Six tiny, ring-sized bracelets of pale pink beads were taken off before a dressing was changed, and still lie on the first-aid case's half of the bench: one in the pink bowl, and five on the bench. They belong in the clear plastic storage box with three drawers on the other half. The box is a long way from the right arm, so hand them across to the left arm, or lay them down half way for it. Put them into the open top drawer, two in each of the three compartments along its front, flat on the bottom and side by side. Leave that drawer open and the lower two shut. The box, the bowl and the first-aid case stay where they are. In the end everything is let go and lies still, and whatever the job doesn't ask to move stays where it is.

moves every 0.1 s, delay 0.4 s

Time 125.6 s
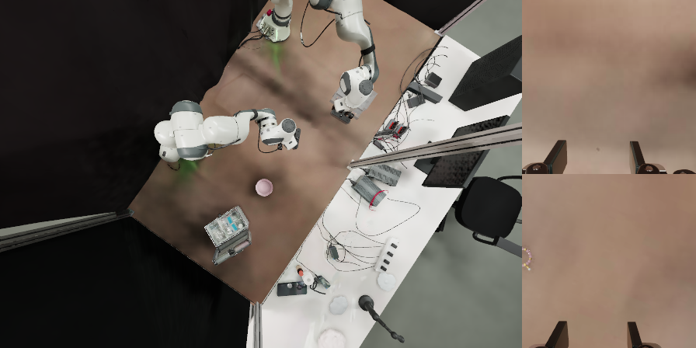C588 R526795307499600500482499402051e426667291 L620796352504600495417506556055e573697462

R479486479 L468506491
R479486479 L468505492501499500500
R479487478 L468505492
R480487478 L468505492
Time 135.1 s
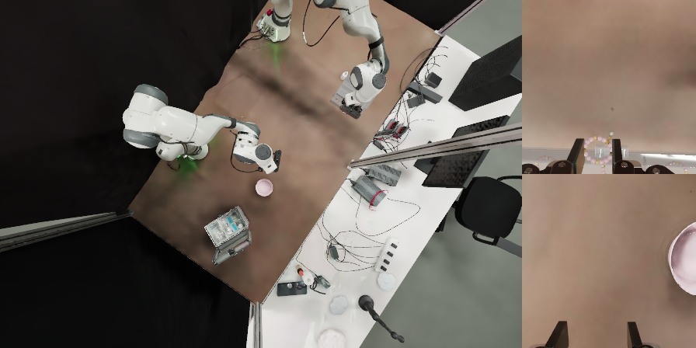C588 R498776274499600500482500402051e395655299 L640793362502600498417503556026e580699466

L526503505500501499490
L522507505
L512514502
L506519500
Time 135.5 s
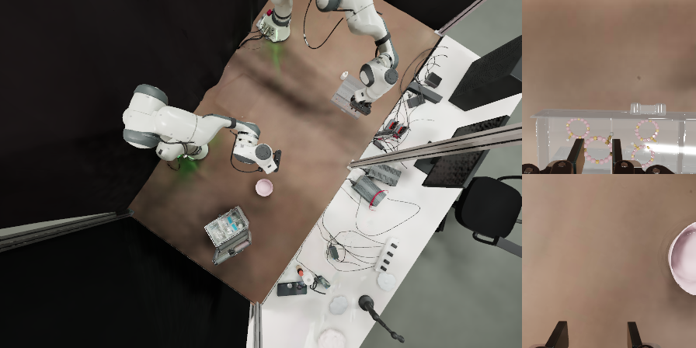C588 R498776274499600500482500402051e395655299 L653793367502600497417504556026e584704467

L502520499
L503517500
L503511500
L502509500
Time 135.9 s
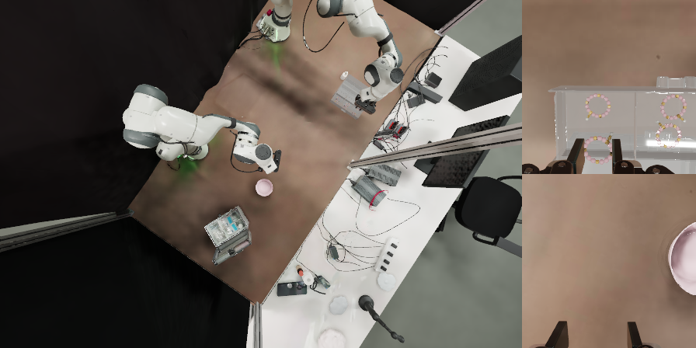C588 R498776274499600500482500402051e395655299 L659798368502600496418504556026e586710466

L501506499500499499514
L501504499500499499508
L501501500500500499508
hold
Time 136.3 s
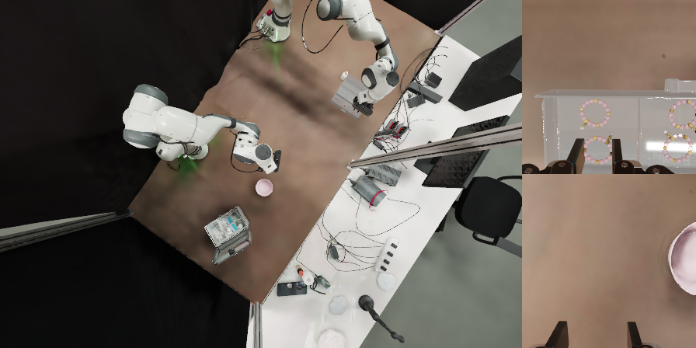C588 R498776274499600500482500402051e395655299 L659804368502600496418504557026e586712465

L501495500
L501490501
L501480501
L500474501
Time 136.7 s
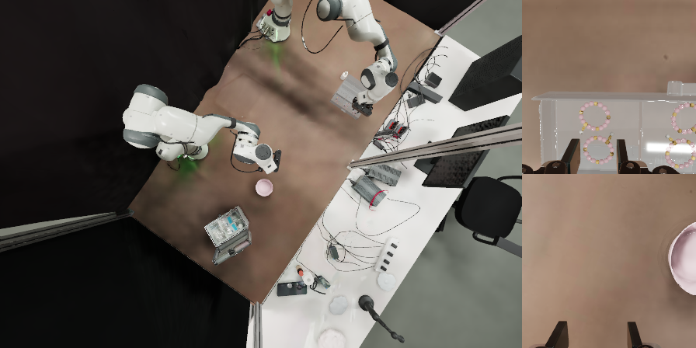C588 R498776274499600500482500402051e395655299 L659804368503600496417504556033e586712465

L499471500
L499472500
L499486500
L499497500
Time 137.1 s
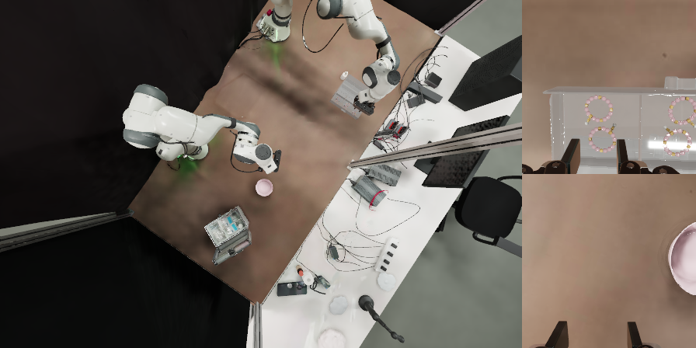C588 R498776274499600500482500402051e395655299 L660797368504600496417505556033e586710466

L499504499
L500501498
L501499499
hold
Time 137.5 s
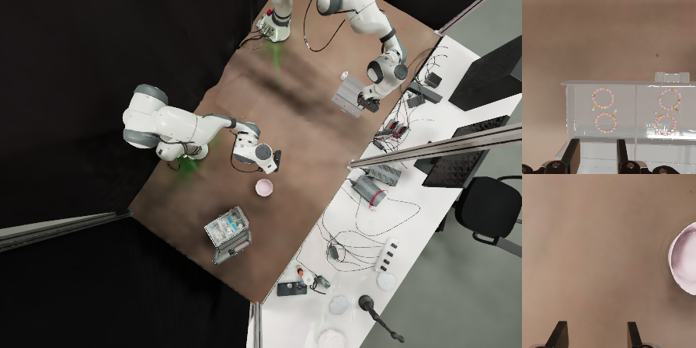C588 R498776274499600500482500402051e395655299 L659790369503600497417505556033e585707466

hold
hold
hold
hold
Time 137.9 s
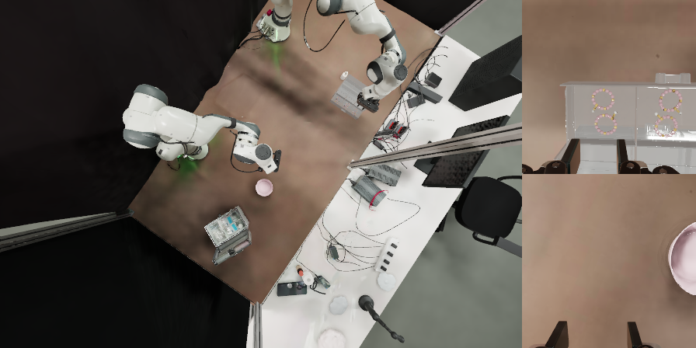C588 R498776274499600500482500402051e395655299 L660790369503600496417505556033e585707466

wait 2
L496493501
L492486503501500501500
L487478506
L487475506502500501500
L486476506502500501500e494483506
L487477506502499502500
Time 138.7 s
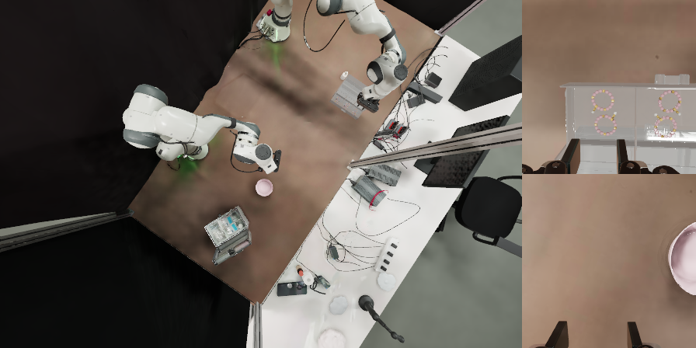C588 R498776274499600500482500402051e395655299 L658787369503600497418504556033e584705467

L487477506
L487476507501500502500
L491486505
L497497502
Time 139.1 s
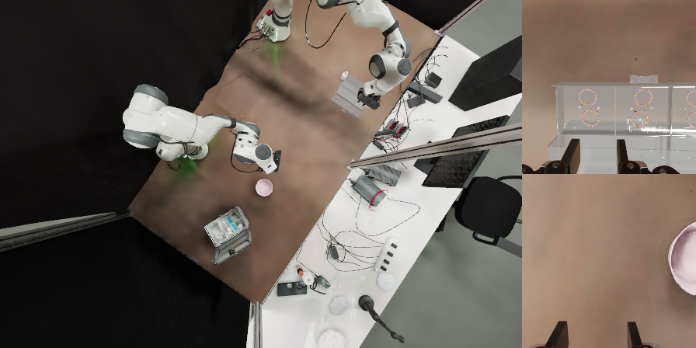C588 R498776274499600500482500402051e395655299 L653777370501600499417501556033e582698469

L501505500
L501502500
hold
hold
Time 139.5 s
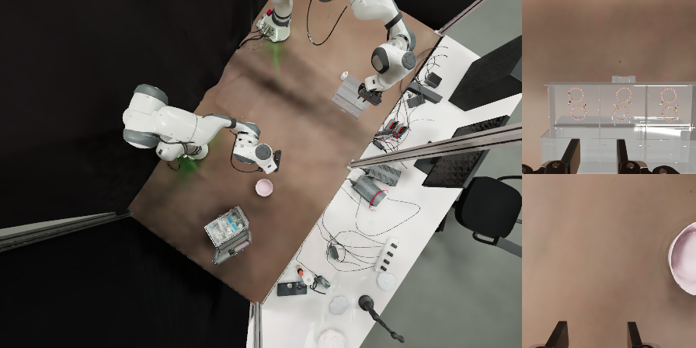C588 R498776274499600500482500402051e395655299 L649770372499600500418499557033e580694470

hold
hold
hold
hold
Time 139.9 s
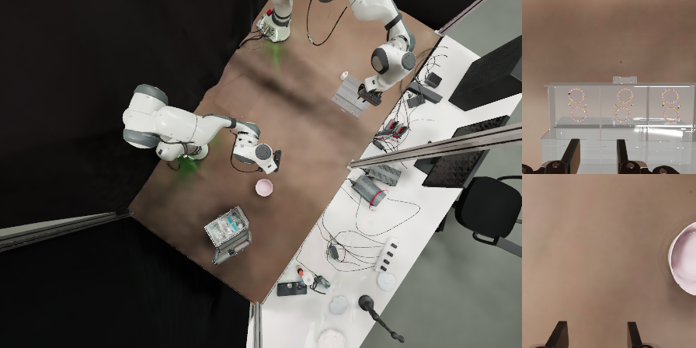C588 R498776274499600500482500402051e395655299 L649771372499600500418499557033e581695470

hold
hold
hold
hold
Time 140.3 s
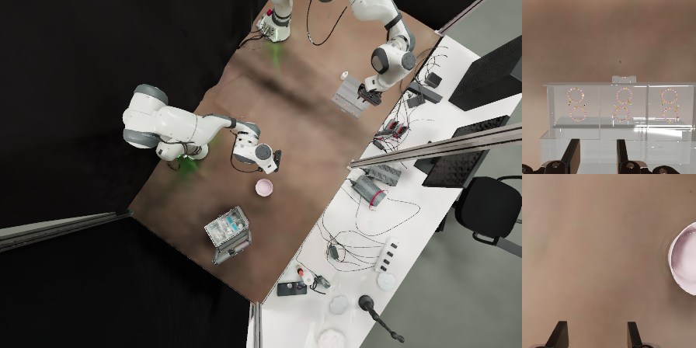C588 R498776274499600500482500402051e395655299 L649771372499600500418499557033e581694470

hold
hold
hold
hold
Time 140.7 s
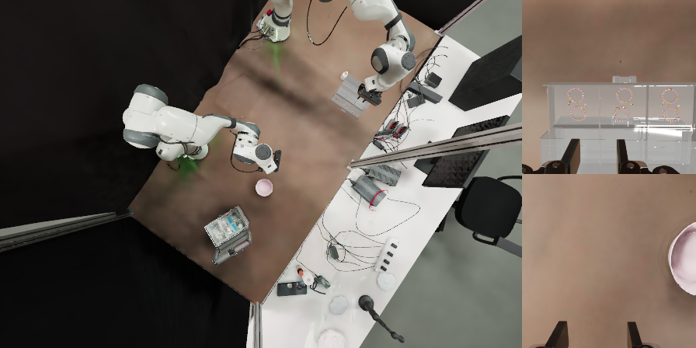C588 R498776274499600500482500402051e395655299 L649771372499600500417499556033e581694470

hold
hold
hold
hold
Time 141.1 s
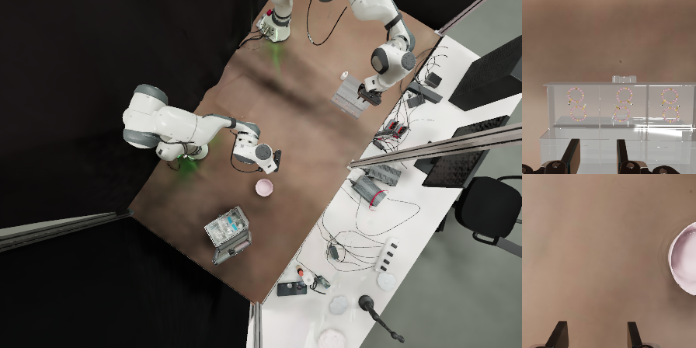C588 R498776274499600500482500402051e395655299 L649771372499600500417499556033e581694470

hold
hold
hold
hold
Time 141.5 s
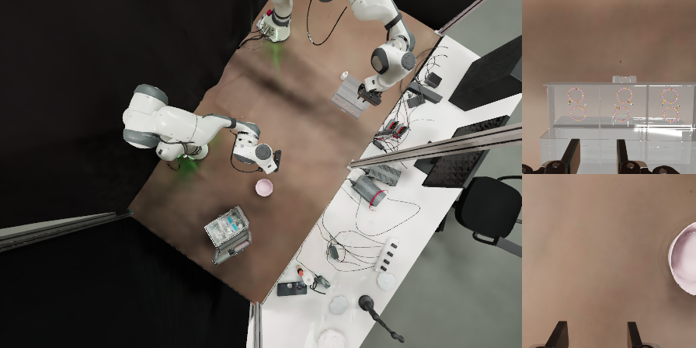C588 R498776274499600500482500402051e395655299 L649771372499600500417499556033e581694470

done
